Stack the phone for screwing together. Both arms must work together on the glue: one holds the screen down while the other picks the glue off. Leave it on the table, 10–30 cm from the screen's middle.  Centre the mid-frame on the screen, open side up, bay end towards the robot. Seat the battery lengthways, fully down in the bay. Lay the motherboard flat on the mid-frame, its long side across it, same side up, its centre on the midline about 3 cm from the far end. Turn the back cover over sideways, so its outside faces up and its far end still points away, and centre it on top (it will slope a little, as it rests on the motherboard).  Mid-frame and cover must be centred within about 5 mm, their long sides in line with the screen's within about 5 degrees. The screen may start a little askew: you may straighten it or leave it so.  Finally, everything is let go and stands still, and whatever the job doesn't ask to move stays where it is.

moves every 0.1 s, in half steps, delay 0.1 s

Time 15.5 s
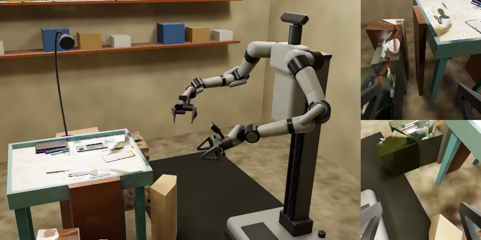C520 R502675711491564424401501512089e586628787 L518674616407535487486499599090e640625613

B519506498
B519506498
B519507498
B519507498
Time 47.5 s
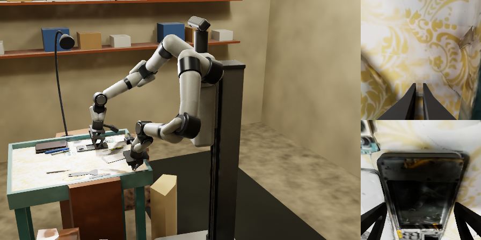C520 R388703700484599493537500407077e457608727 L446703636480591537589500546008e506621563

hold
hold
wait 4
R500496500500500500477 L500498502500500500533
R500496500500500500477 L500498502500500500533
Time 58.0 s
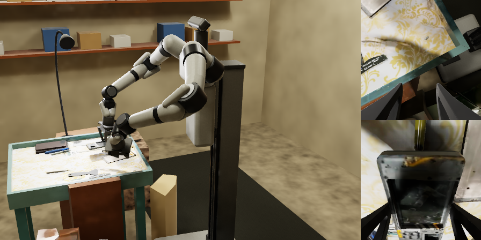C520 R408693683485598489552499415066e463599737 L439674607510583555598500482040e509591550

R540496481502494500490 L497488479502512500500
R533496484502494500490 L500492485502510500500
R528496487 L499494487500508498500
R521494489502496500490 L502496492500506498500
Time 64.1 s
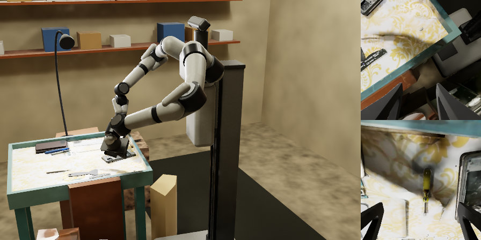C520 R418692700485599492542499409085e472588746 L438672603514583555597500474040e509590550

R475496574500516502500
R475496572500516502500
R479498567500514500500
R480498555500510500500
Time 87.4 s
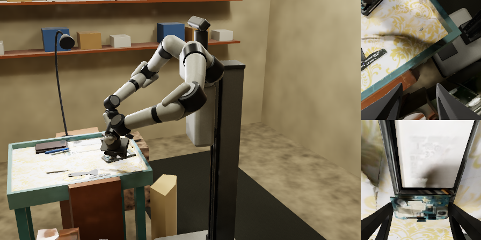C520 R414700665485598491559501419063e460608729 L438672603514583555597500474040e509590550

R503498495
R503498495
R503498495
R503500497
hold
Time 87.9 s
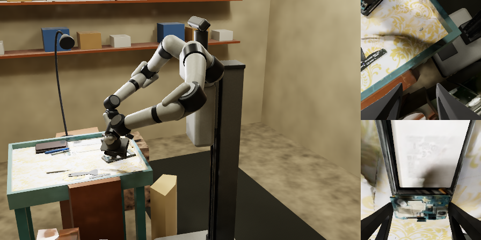C520 R414700664486598490559500419063e460608729 L438672603514583555597500474040e509590550

hold
hold
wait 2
R500498500500500500517
R500498500500500500517
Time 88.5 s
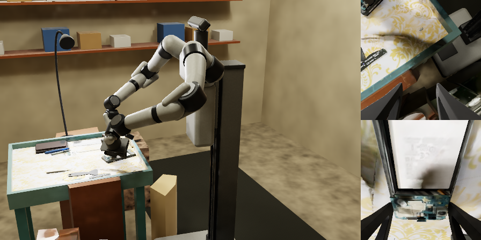C520 R414700664486598489559500419065e460609729 L438672603514583555597500474040e509590550

R500498500500500500514
hold
hold
hold
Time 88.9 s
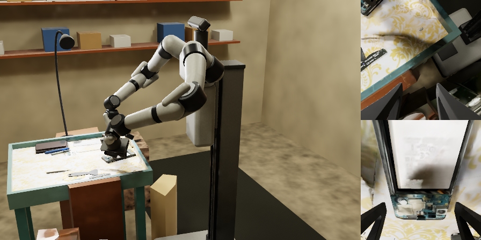C520 R414700664486598489559500419078e460608729 L438672603514583555597500474040e509590550

hold
R498484500
R498470500
R497474505500510498500
R490480516502520499500
R486488523501530496500
R483488527501536496500
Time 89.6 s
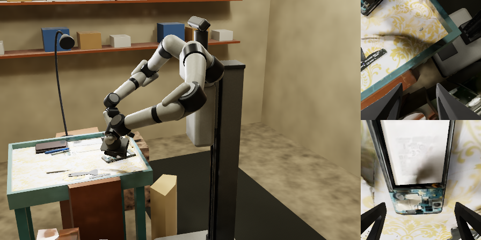C520 R415697664489599489550496413078e460606730 L438672603514583555597500474040e509590550

R482492530501538496500
R485494533501538494500
R484492531501538494500
R488494532501538494500
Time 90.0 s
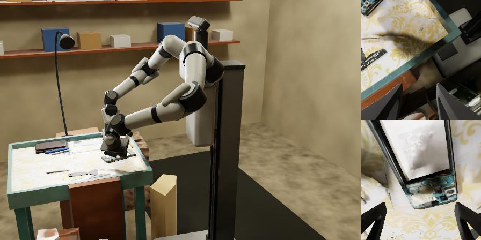C520 R411695668489599491525494403078e461604733 L438672603514583555597500474040e509590550

R488494530501540494500
R490494532501540494500
R491492529502538492500
R491492527502536492500
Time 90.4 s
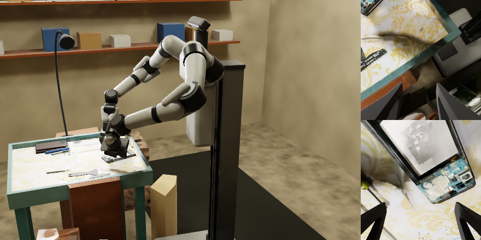C520 R409695673492599493498493400078e463603735 L438672603514583555597500474040e509590550

R490492524500536494500
R491494529500538494500
R493492529500538492500
R492490525500538492500
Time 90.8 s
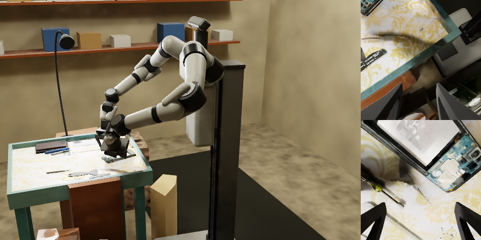C520 R407694677494600493474492404078e464602737 L438672603514583555597500474040e509590550

R492490523500536492500
R494492523500536492500
R494492523500536492500
R494492523500538492500
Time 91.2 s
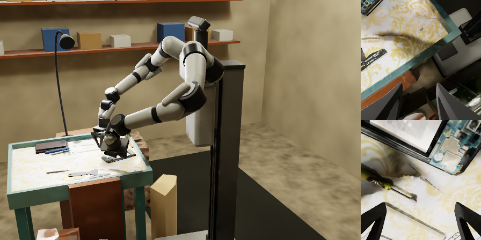C520 R404693682497600493447493416078e465600739 L438672603514583555597500474040e509590550

R494490523500538492500
R494492523500536492500
R494492523500536492500
R495492521500536492500
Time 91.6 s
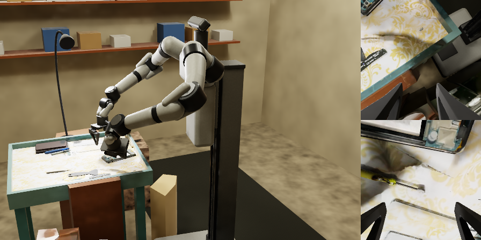C520 R402692686500600493426495433078e466600740 L438672603514583555597500474040e509590550

R496492522498536491500
R497490520498536491500
R495492521498538493500
R495494519497538495500
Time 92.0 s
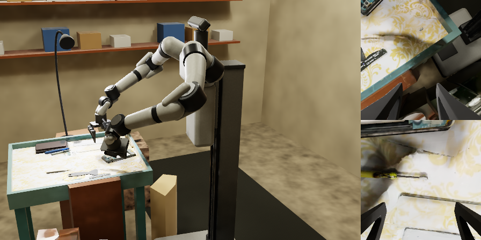C520 R400691691502600492411498455078e466599740 L438672603514583555597500474040e509590550

R495494519497536497500
R491494518494536499500
R489494518494536500500
R489496518495538503500
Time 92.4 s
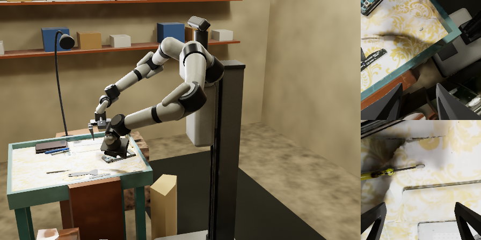C520 R398691695500599489402498480078e467599741 L438672603514583555597500474040e509590550

R494498517496538501500
R492496516494536500500
R489496518493536502500
R491496518495536503500
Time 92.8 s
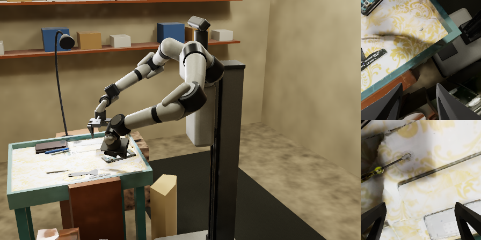C520 R396691699495599486400496507078e468600742 L438672603514583555597500474040e509590550

R494498517496536501500
R492496516494536500500
R490496516494538500500
R492498516496538501500
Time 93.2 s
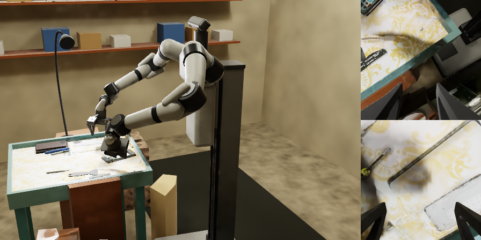C520 R394690704490599486406495533078e469602742 L438672603514583555597500474040e509590550

R492500515494536500500
R493500513494536500500e508528500
R491500518494538500500e509532498
R496504515494538500500
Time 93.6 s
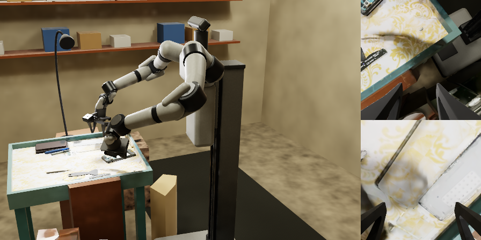C520 R391690710485598487418495558078e470606742 L438672603514583555597500474040e509590550

R498506508492536500500
R495504511494536500500
R492502515494536500500
R494504515494538500500
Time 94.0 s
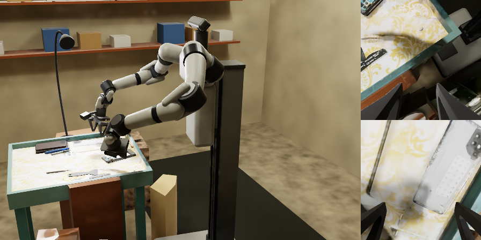C520 R389690713480597489436496577078e471613741 L438672603514583555597500474040e509590550

R494504515494538500500
R495504511492536500500
R495504511492536500500
R493504511494534500500
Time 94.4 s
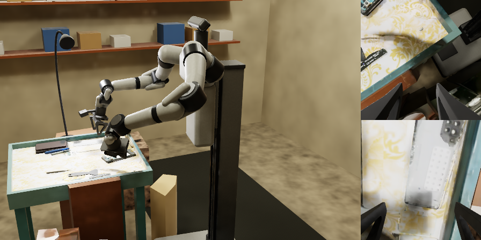C520 R387690718476597492459497591078e472621737 L438672603514583555597500474040e509590550

R498506501494520499500
R502512492494508499500
R501512496e497492503
R498512500498504501500e497490505
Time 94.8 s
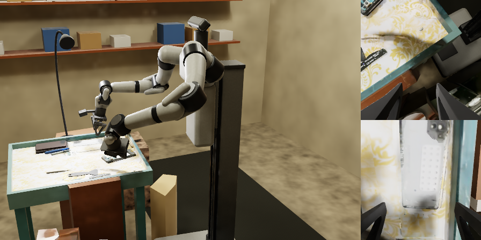C520 R387692718476597492468500595078e473626734 L438672603514583555597500474040e509590550

R500512502
R493506502500504502500
R496506499
R497502497
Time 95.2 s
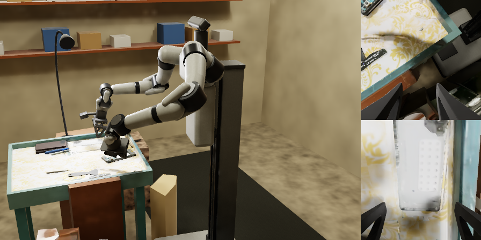C520 R388696719476597493470500595078e473626734 L438672603514583555597500474040e509590550

R493496494
R495496495
R495494495
R495494495
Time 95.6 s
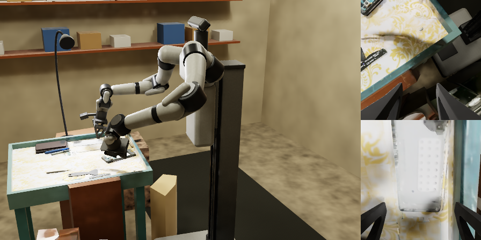C520 R387696719476597493470500595078e473626734 L438672603514583555597500474040e509590550

R495494495
R495494495
R497496495
R499496498
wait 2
R500512498500498500496
R500524498
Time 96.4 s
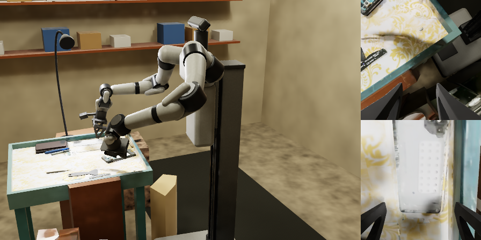C520 R387696718475597492470500595078e472626733 L438672603514583555597500474040e509590550

R504528501
R504518499
R503514497
R502518499
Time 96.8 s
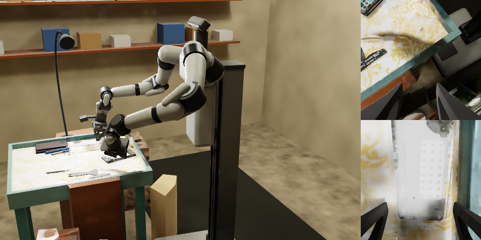C520 R386700718475596493469499595075e472627733 L438672603514583555597500474040e509590550

R504520501
R502514500
R500510500
R500508498
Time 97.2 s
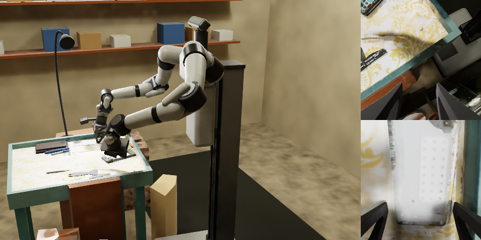C520 R387703718475597493469499595075e472627732 L438672603514583555597500474040e509590550

R500506498e496490501
R500506498e495490503
hold
R503502503
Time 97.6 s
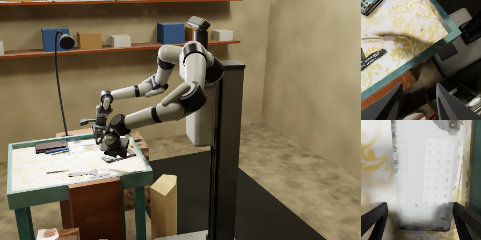C520 R386704717475596492469500595075e471626732 L438672603514583555597500474040e509590550

R503502503
R503504503
R503502503
R503502503
hold
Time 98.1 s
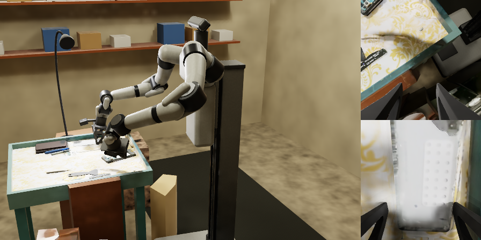C520 R386704717475596491469500595075e471626732 L438672603514583555597500474040e509590550

hold
R501498502500500500477 L500498500500500500540
R500498502500500500477 L500498500500500500540
R500498500500500500487 L500498500500500500533
R500498498500500500491 L500498500500500500513
